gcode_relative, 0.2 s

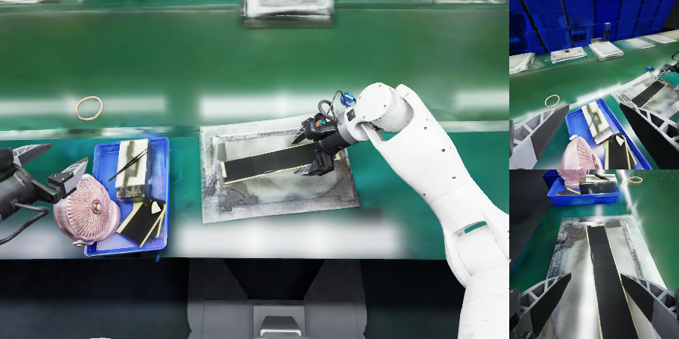R 445 -54 81, -8 65 -75, 100 8 -3, 80. L 360 410 298, 76 -29 -58, -38 -93 -2, 80. Camera 125 11 832, 35 6 -93, 1 -100 -6

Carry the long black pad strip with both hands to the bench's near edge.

T1 G91 G1 X8.5 Y-17.8 Z-10.2 A-6.5 B-1.3 C3.1 S79.6
